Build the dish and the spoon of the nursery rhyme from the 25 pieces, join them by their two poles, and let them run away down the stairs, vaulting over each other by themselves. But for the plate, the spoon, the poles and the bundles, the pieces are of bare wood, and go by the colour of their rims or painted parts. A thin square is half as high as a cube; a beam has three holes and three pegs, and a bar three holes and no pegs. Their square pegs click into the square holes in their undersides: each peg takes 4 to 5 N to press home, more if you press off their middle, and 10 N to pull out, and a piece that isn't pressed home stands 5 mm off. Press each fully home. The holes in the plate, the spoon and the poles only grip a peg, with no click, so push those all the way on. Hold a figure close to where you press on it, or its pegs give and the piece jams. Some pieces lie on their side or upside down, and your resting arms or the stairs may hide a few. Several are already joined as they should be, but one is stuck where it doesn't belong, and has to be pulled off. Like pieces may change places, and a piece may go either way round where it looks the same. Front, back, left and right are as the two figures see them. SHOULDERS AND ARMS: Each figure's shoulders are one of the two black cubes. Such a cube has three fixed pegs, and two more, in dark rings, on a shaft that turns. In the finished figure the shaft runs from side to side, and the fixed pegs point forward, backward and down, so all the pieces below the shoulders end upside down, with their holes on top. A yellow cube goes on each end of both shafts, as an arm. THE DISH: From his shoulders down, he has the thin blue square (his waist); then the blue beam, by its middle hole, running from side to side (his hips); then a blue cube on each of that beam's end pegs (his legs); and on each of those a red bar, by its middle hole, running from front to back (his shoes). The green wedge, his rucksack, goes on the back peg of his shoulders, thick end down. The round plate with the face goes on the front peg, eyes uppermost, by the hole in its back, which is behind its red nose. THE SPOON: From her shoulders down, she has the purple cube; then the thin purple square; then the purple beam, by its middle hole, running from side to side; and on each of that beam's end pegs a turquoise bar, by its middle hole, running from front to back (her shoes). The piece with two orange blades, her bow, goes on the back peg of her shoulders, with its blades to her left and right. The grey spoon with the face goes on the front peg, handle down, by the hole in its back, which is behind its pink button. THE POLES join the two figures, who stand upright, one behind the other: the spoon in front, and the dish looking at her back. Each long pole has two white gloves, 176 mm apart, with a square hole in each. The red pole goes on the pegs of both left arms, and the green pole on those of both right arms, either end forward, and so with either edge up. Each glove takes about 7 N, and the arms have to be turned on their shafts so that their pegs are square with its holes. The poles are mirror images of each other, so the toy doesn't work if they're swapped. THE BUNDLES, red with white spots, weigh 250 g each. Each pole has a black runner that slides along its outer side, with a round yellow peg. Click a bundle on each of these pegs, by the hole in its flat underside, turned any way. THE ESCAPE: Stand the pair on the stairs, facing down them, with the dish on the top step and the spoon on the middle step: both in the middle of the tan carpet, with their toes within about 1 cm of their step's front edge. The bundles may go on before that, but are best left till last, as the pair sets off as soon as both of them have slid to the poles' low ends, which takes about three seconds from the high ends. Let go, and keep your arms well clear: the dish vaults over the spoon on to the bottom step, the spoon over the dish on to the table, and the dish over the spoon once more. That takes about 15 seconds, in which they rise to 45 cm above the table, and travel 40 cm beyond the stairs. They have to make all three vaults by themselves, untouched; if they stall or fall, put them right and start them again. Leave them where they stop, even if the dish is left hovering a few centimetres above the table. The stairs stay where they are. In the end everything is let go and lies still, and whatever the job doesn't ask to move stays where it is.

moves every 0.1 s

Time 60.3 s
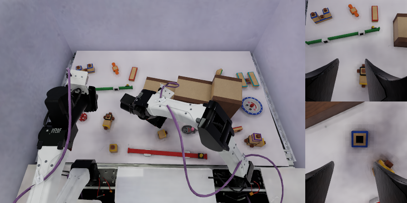C559 R499694344530584545581503441069 L435650351511536593599507486046

R512500502502500494500
R513500503501500493500
R513499503501500493500
R513499503502500493500
R513498502502500494500
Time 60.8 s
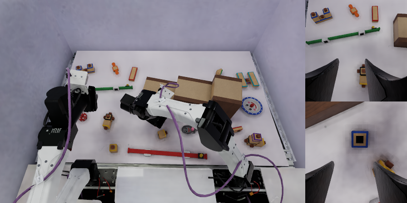C559 R499694344530584545581503441069 L435650351510536593599507486046

R513498502502500494500
R513498503501500494500
R513497503502500494500
R512497503502500494500
R512497502502500494500
R512497503502500494500
R512497503502500494500
R513497503502500494500
R512497503502500494500
R513497503502500494500
R513497503502500494500
R514499504502500494500
R516501506501500494500
R516501506501500494500
